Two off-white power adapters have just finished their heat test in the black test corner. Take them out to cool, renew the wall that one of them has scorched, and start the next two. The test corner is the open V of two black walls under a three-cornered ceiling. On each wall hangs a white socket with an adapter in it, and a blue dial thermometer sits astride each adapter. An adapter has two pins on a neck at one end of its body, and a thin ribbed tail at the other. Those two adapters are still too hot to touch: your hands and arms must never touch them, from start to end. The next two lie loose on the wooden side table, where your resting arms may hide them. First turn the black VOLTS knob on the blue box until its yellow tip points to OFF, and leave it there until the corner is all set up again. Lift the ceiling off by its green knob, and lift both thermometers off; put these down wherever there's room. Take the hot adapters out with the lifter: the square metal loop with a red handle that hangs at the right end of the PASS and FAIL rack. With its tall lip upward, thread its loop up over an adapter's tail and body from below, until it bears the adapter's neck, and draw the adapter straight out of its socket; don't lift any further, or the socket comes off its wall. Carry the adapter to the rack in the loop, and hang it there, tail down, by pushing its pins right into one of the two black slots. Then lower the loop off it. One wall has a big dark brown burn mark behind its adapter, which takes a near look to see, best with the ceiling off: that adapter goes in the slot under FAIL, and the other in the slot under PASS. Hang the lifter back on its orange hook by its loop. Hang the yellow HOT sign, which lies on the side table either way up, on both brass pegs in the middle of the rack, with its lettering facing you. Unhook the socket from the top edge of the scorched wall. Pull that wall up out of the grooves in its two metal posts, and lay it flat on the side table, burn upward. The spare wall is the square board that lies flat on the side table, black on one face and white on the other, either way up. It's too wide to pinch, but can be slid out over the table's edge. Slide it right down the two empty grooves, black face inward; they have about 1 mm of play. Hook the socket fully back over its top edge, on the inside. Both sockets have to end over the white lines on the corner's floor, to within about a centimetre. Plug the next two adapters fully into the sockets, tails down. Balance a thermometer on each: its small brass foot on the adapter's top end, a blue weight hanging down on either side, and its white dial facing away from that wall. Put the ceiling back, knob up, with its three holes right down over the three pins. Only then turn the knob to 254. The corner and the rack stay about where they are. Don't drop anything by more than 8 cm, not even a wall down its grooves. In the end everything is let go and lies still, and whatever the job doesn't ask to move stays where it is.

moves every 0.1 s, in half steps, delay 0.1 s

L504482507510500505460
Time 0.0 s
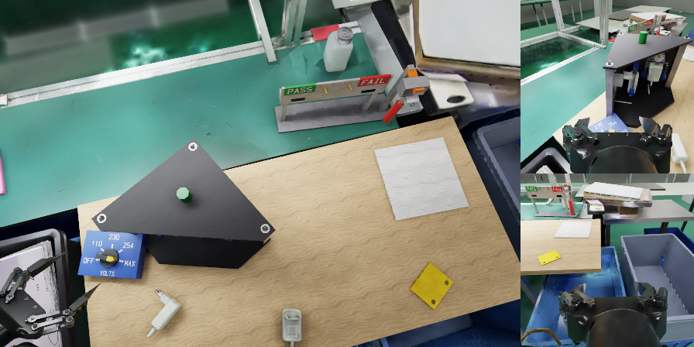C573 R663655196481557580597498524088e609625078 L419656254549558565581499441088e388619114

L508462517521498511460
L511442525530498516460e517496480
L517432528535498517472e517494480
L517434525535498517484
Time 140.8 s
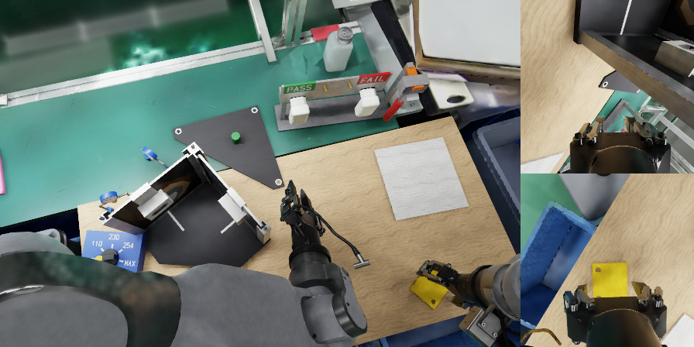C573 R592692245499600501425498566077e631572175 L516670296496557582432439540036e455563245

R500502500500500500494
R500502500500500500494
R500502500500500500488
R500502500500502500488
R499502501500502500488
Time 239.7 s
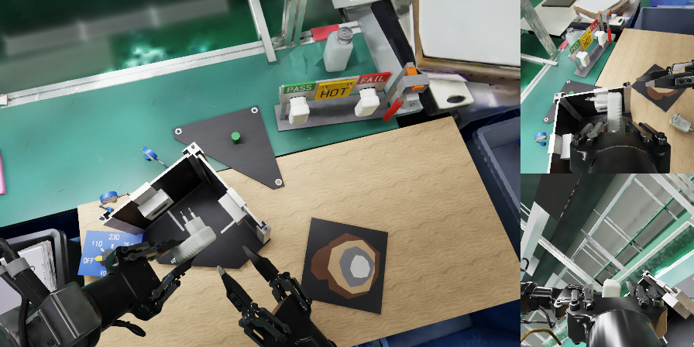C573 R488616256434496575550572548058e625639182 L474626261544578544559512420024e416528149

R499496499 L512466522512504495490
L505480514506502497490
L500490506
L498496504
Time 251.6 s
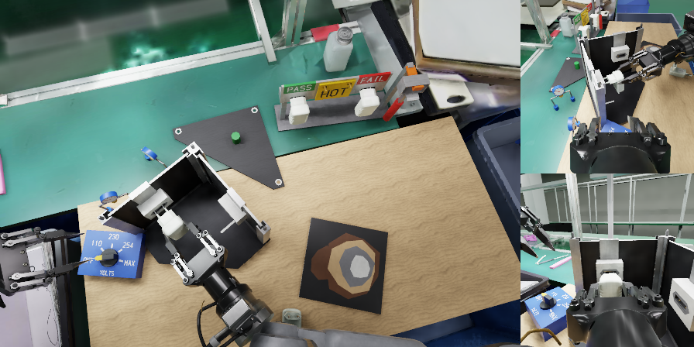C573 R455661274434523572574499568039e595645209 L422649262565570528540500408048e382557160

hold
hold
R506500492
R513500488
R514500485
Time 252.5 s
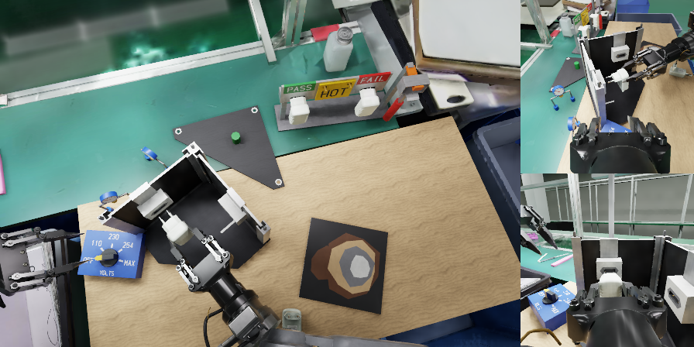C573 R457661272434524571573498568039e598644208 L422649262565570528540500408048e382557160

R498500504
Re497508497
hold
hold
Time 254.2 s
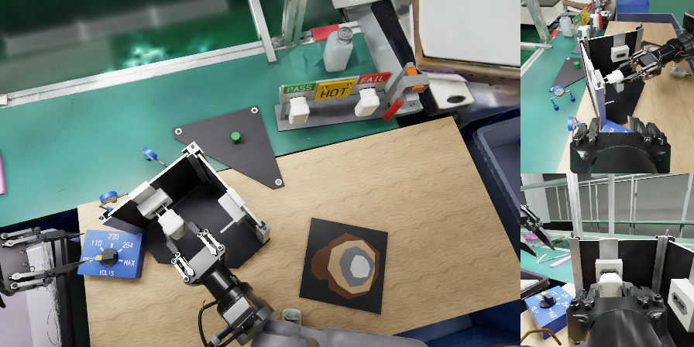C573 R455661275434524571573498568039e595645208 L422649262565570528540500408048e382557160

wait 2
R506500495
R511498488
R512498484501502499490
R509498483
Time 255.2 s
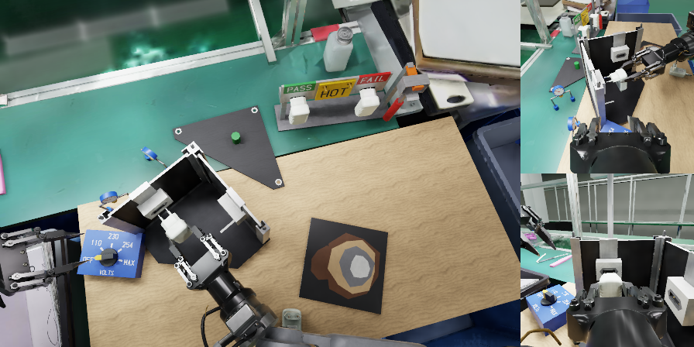C573 R457661273435524572574497568039e597646208 L422649262565570528540500408048e382557160

hold
hold
R496498501
R491498502
R493500504
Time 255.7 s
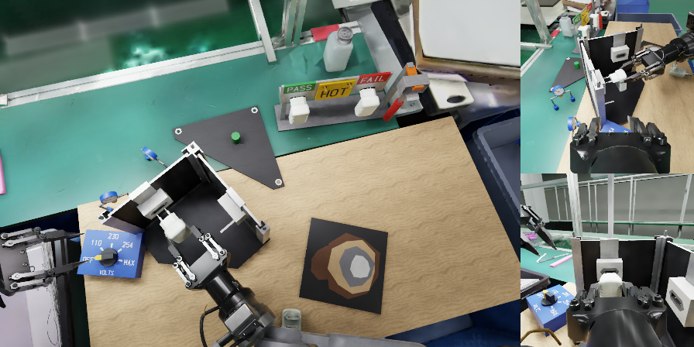C573 R456661273434524572573498568039e596646208 L422649262565570528540500408048e382557160

R497500506
R498500507
R495500507
R495500507
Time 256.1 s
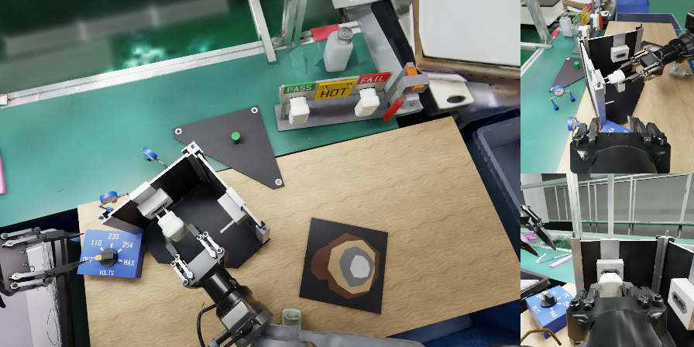C573 R455661274435524572573498568039e595646208 L422649262565570528540500408048e382557160

R495498507
R494500511
R500500500
R500500500
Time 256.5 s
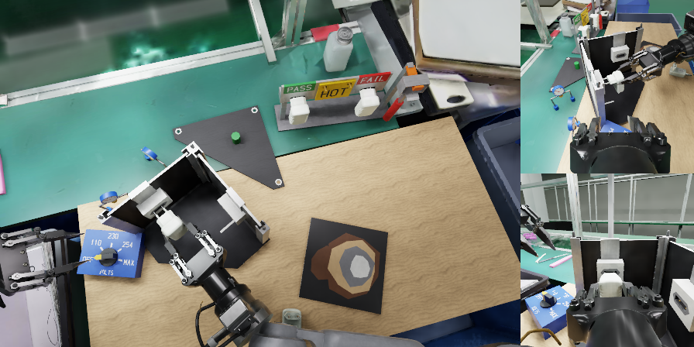C573 R455661274435524572573498568039e594646209 L422649262565570528540500408048e382557160

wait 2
R506498495
R512498489499500501490
R513498488497502500490
R513498488
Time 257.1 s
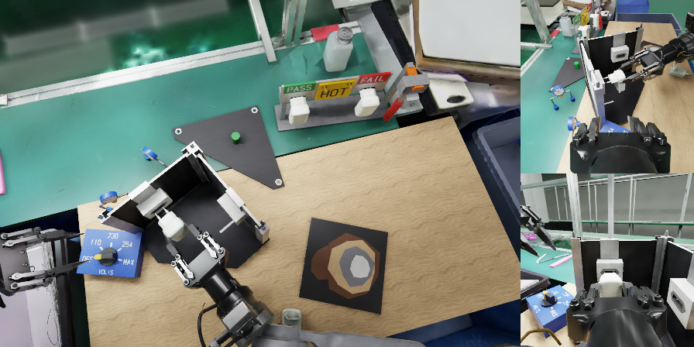C573 R456661273435524572574498568039e595646208 L422649262565570528540500408048e382557160

R503498494
R497502506
R495502507
hold
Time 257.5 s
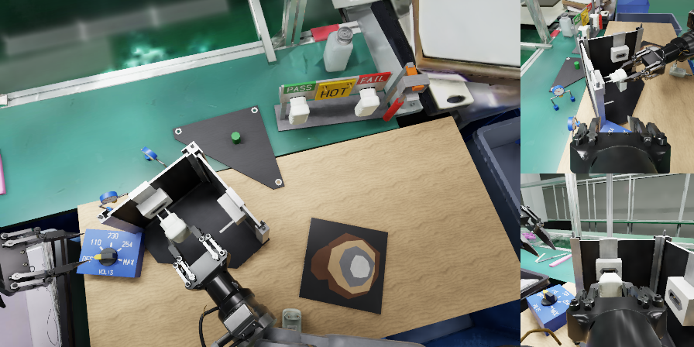C573 R457661273435525572574498567039e596646208 L422649262565570528540500408048e382557160

hold
hold
R499500501497500500490
R496498504
R494496505
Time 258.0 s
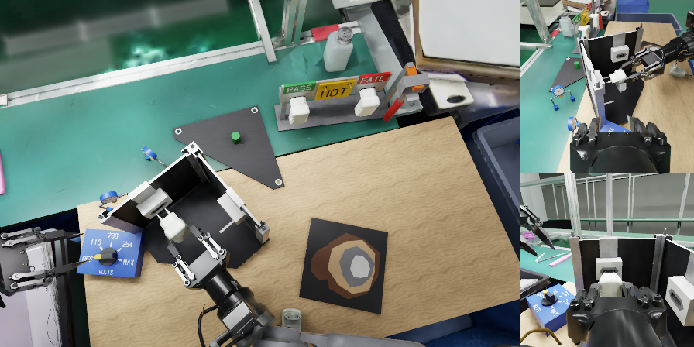C573 R456661273435526572574499567039e595646208 L422649262565570528540500408048e382557160

R497498506
R497500506
R497498506
R495498507
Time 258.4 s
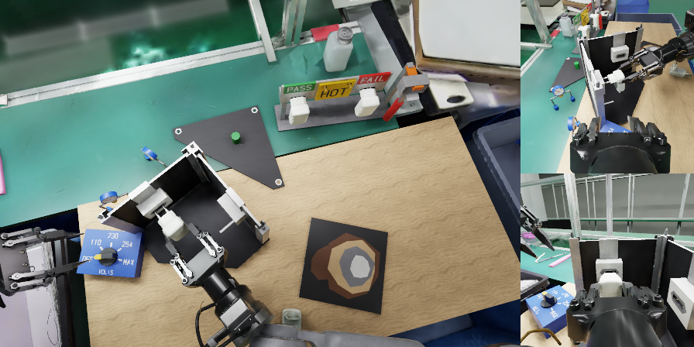C573 R455661274435526572574499567039e594646209 L422649262565570528540500408048e382557160

R494500508
R492502510
R491502511
R494502508
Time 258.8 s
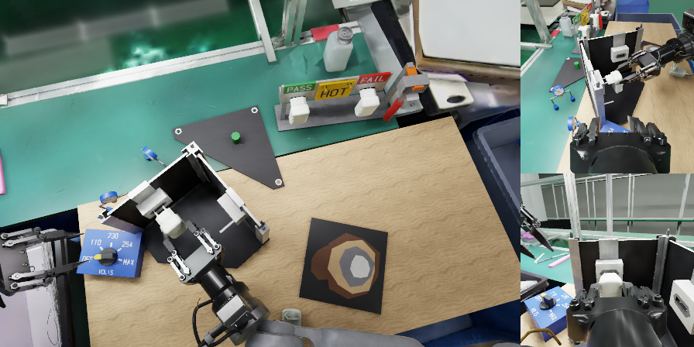C573 R454661275435526572574499567039e593646210 L422649262565570528540500408048e382557160

R495502510
R494502511
R494502511
R497502506
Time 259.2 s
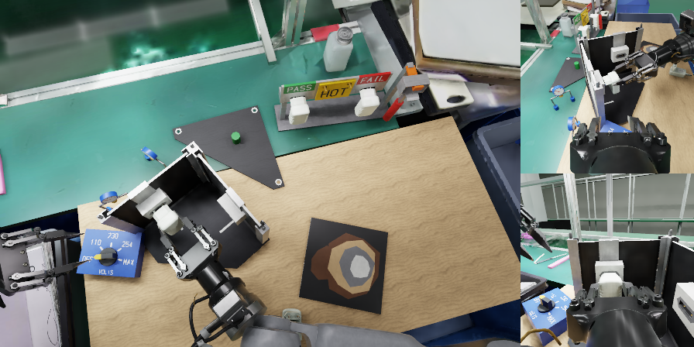C573 R452661277435526572574499567039e591646210 L422649262565570528540500408048e382557160

R500500500
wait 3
R500498500
R497498503
R494496505
R495496507
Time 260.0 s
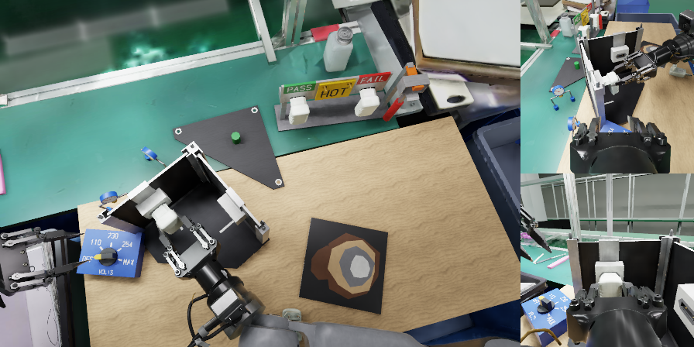C573 R452661277435526572574499567039e591646211 L422649262565570528540500408048e382557160

R497498506503500503490
R498500504507500507490
R501500501507500507490
R503500500505500506490
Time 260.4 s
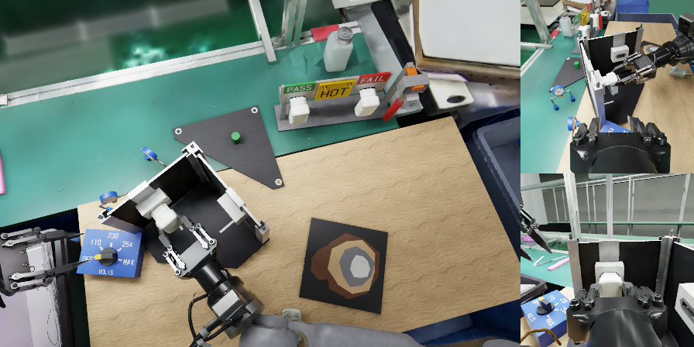C573 R452662278435523572574499567039e591647210 L422649262565570528540500408048e382557160

hold
R499502501
hold
R497500503
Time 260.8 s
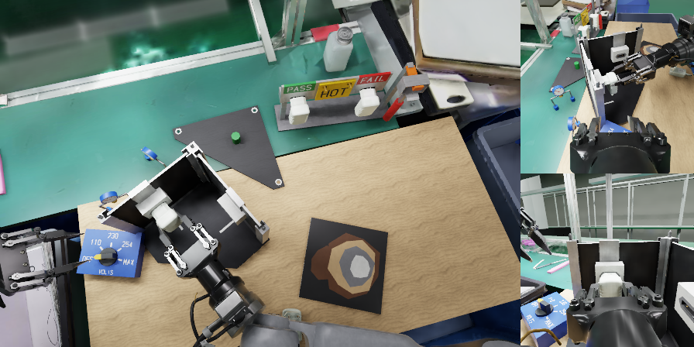C573 R452661278434520573574499567039e591647210 L422649262565570528540500408048e382557160

R497500503
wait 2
R499500501
R500500500
hold
R500500500500500500521
R500500500500500500521
R500500500500500500519
R499500499500500500506
hold
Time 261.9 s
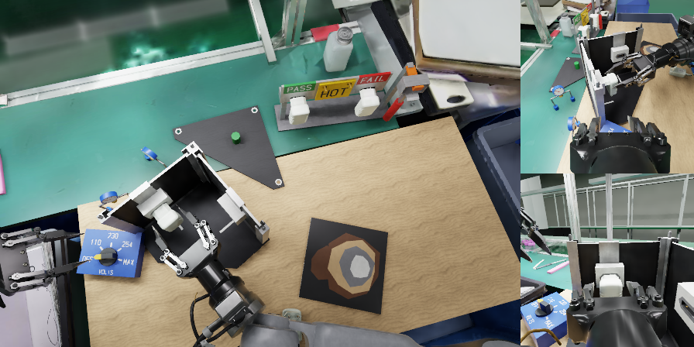C573 R452661278434520573574499567059e592647209 L422649262565570528540500408048e382557160

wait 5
R522494477
R542488454
R547492447502494496500
R537494448502488493500
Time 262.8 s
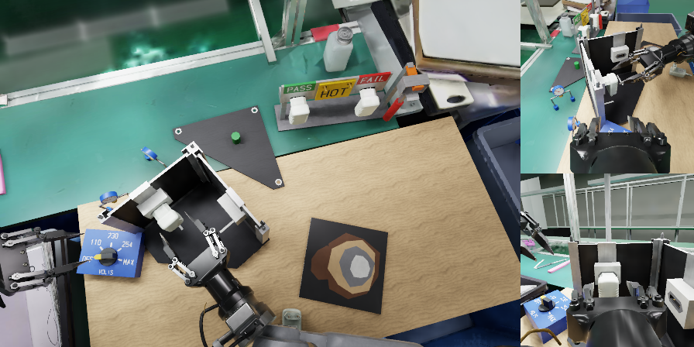C573 R457660273434520573574499567059e597646207 L422649262565570528540500408048e382557160

R532498463502484487500e552480474
R523500471505480485500e546474480
R530502476505478482500
R533506473505474476500
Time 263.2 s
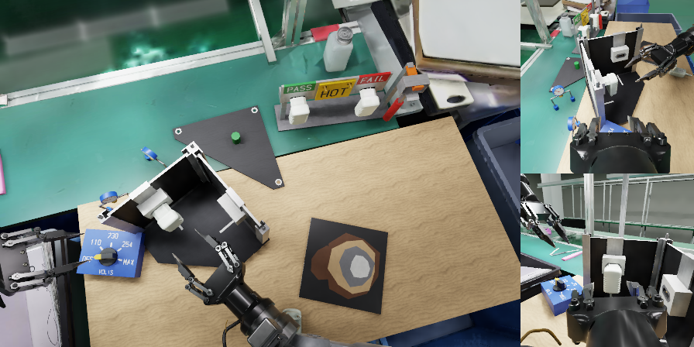C573 R463660265427525564564491576059e607641202 L422649262565570528540500408048e382557160

R534504472507472475500
R533504471507470475500
R534506472507472475500
R537506475507472475500
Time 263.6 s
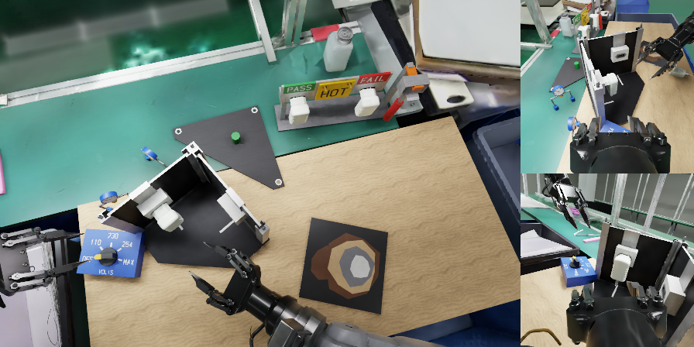C573 R469662258421537549543478587059e617627200 L422649262565570528540500408048e382557160

R535508471506472473500
R537508475507472475500
R534508475505472476500
R537508478505472476500
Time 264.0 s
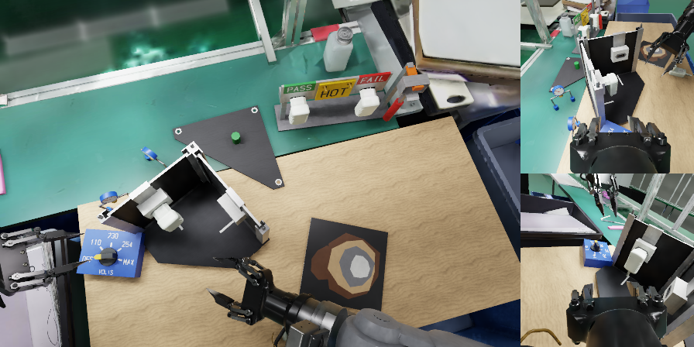C573 R476664250420550532518468593059e622614199 L422649262565570528540500408048e382557160

R537506478507472475500
R538508479507474475500
R535506479507472475500
R535506479507472475500
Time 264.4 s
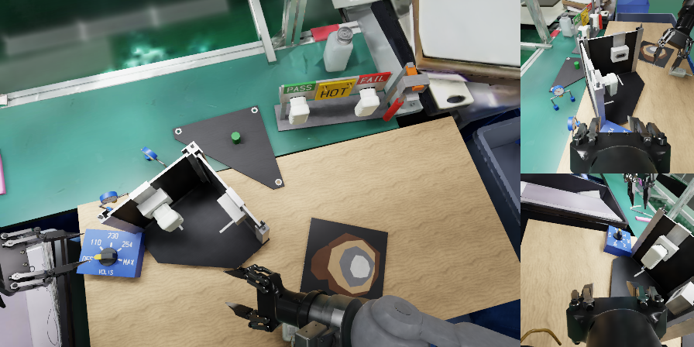C573 R483666244424563518491464593059e623603199 L422649262565570528540500408048e382557160

R534506480508472476500
R534508478507470478500e491470508
R532508479505470476500e488474511
R531506480507470478500
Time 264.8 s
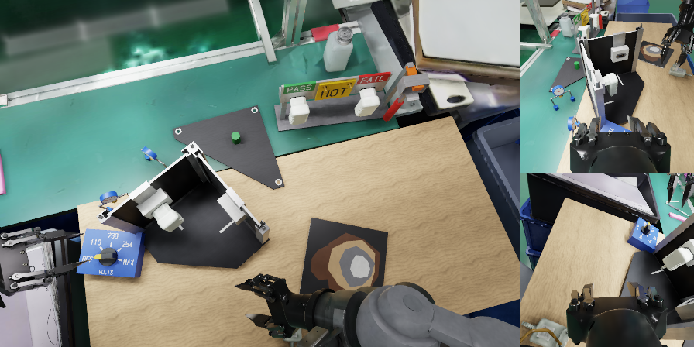C573 R490668238434575505464464586059e621594200 L422649262565570528540500408048e382557160

R529504482508470479500
R532508482507470478500
R531508483505470479500
R531508483505470479500
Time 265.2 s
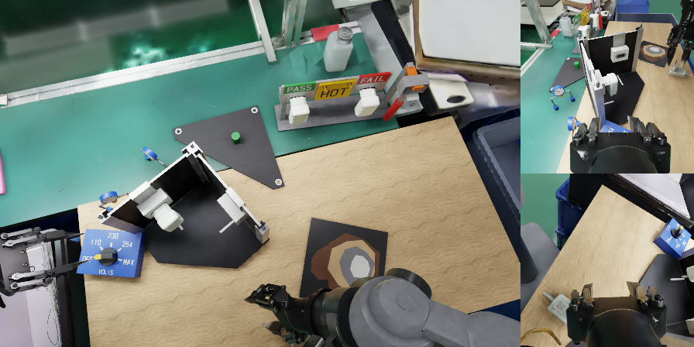C573 R496670233447585495440467573059e617587203 L422649262565570528540500408048e382557160

R532508485507468478500
R530508486507468481500e479490516
R529508487507468481500e482498516
R526508484505468482500
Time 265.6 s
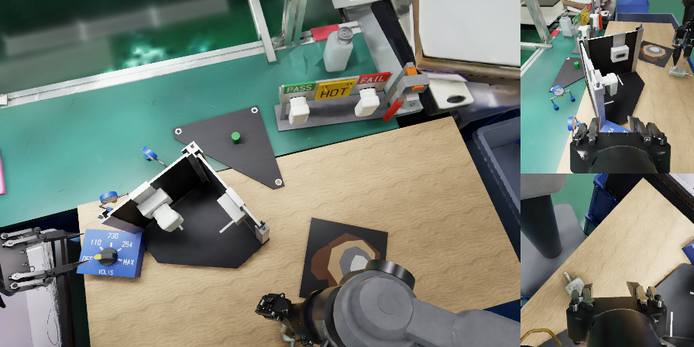C573 R503672229463592488420475555059e612583206 L422649262565570528540500408048e382557160

R525508486507466483500
R529508490507466483500
R527508491505466482500
R527508494505466482500
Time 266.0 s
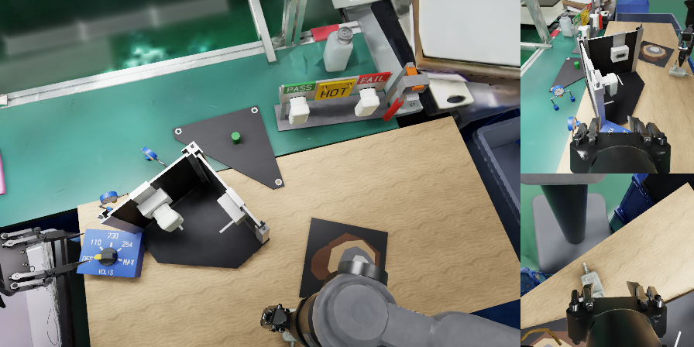C573 R508674226479596484406484531059e607580210 L422649262565570528540500408048e382557160

R526508496505468485500
R526510496504468486500
R521508497503472489500e471462504
R517506498503478492500e472456501
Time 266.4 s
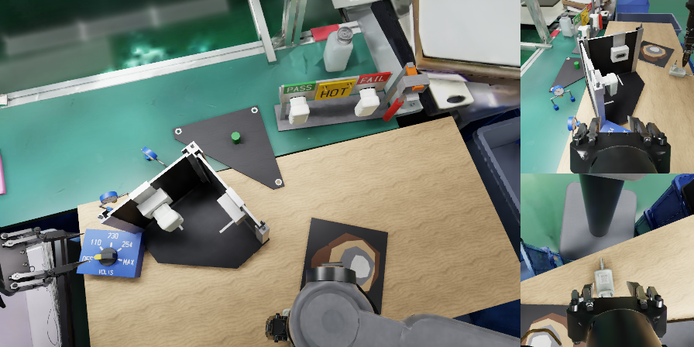C573 R513676224493598484400494507059e602577213 L422649262565570528540500408048e382557160

R514502501503486492500
R510502499503490494500
R506500500500494497500
R504500499e494486497
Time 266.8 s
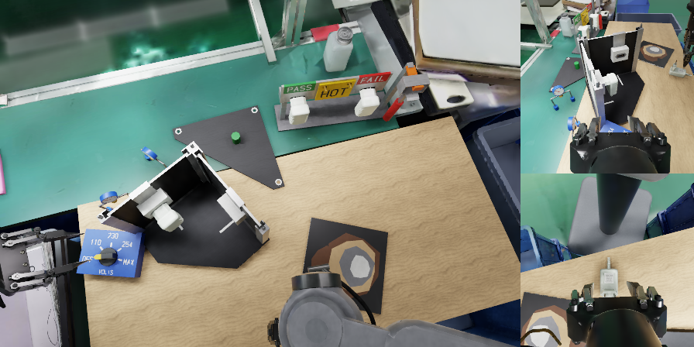C573 R515676224499599485400498497059e598572213 L422649262565570528540500408048e382557160

Re494486497
R503500503
hold
hold
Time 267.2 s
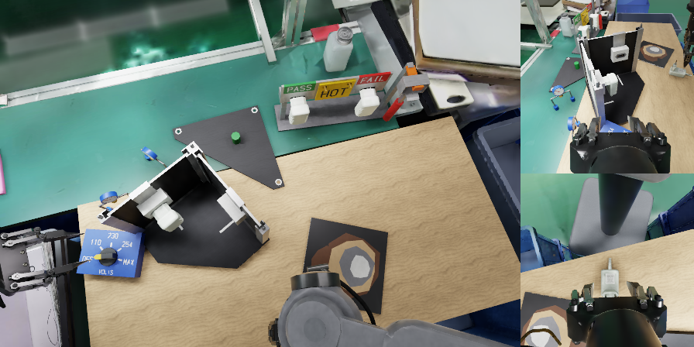C573 R515676224499599485400499497059e597571213 L422649262565570528540500408048e382557160

R501522501499502499500
R500544500496504498500
R500554494493504498500
R499552496494502500500
R500542497
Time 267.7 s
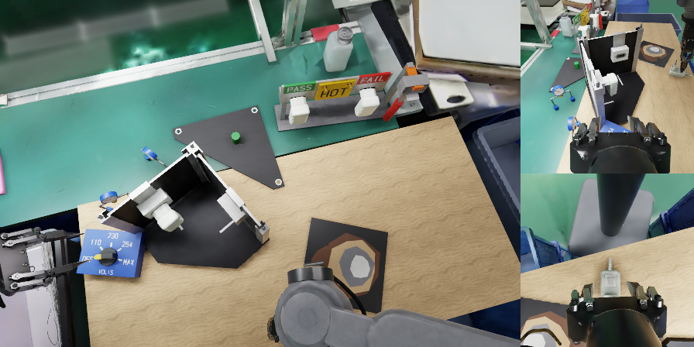C573 R515685224500598482400499498059e595575216 L422649262565570528540500408048e382557160

R502534496
R502524496
R500518494
R500510497
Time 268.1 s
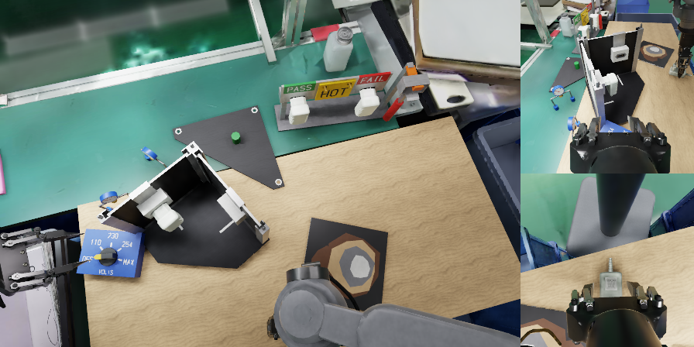C573 R515691223499598482400499499059e595579217 L422649262565570528540500408048e382557160

R500504497
hold
hold
R501500499500502500460
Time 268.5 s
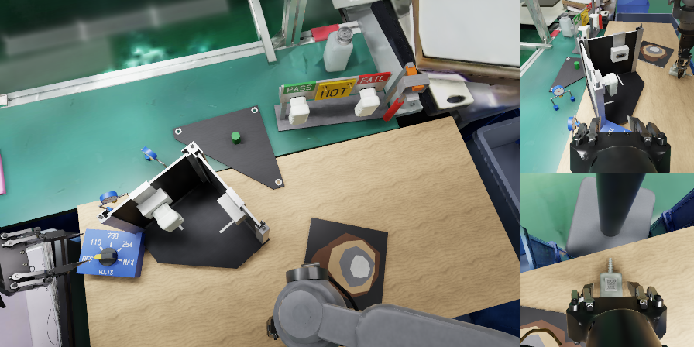C573 R515691223499598482400499499059e594579218 L422649262565570528540500408048e382557160

R501500499500500500460
R501500499500500500460
R501500499500500500461
R501500499500500500461
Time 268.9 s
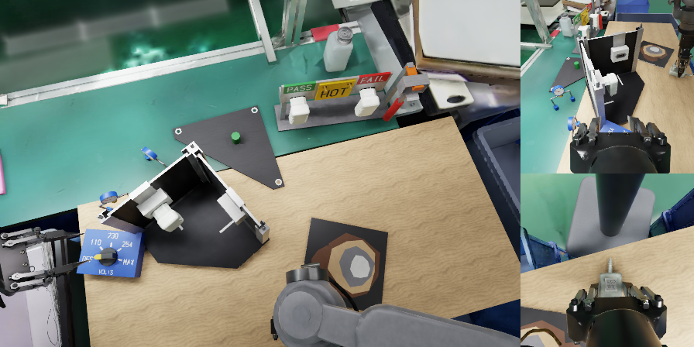C573 R515691223499598482400499499039e594579218 L422649262565570528540500408048e382557160

R500500500499500499461
hold
hold
hold
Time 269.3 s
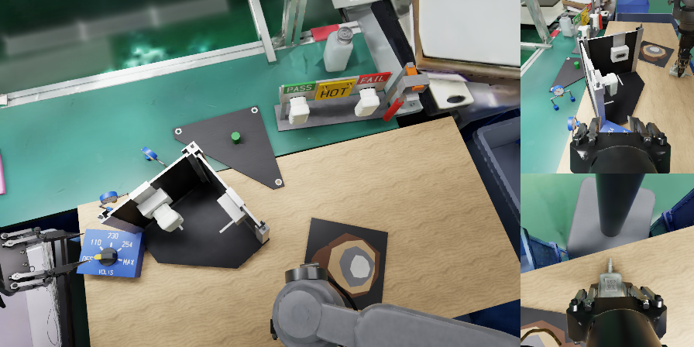C573 R515691223500598481400500499039e594579218 L422649262565570528540500408048e382557160

hold
R500470500 L519484483494510505510
R500440500 L541470465490520509510
R495434507505496506490 L568456450488530511507
R494446508508494509490 L582452439487534512500
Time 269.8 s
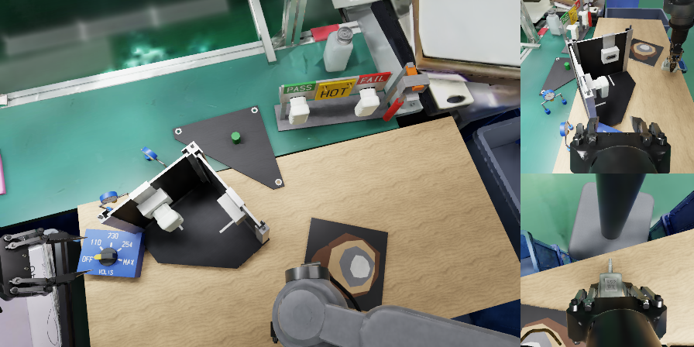C573 R514685222500598481400499498039e595576216 L427645257564574518531497405057e384555160

R491464505509492510490 L594454440485534511500
R485474508512488513490 L599460440484534506500
R483480508515482519490 L608474446482530498500
R478480509519480524490 L614484453481526491500
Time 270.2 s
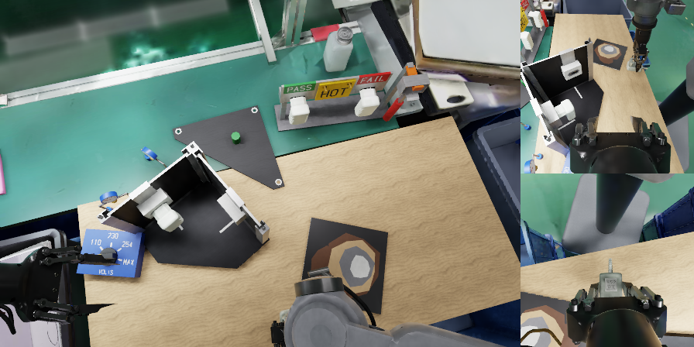C573 R513678224494599486401493492039e599573213 L443637246561579498512489401057e386551162

R478480506519480524490 L615504466478520479500
R477482502517478525490 L614516478479514473500
R477482504518478526490 L588526490481506476500
R477482504518478526490 L567524499487500479500
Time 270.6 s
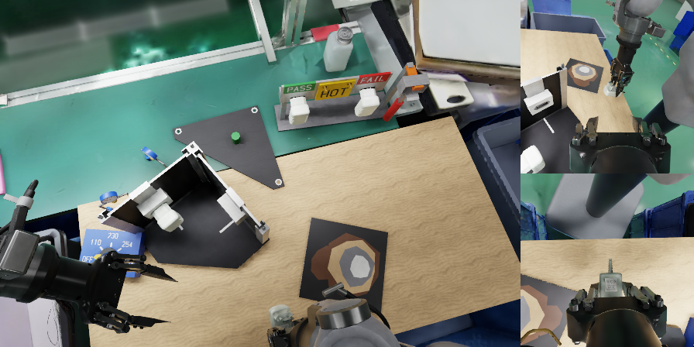C573 R507674227475597499407476473039e610577206 L467637240571567477495473404057e383556177

R476482503517478525490e548552470 L542518502491498484500
R476480506517478525490e545554470 L530514500495498488500
R476480506518478526490 L517506501497498494500
R477480507518480526490 L507502499
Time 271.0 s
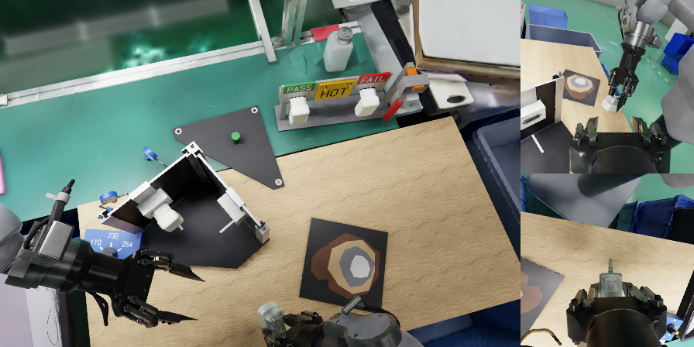C573 R502670229457590507419465454039e620587200 L475640240577558474493468405057e380563184

R477482504517480525490
R477482504517478525490 Le507490505
R476480506517478525490e526524469 Le507488505
R478480509517480525490e521512470
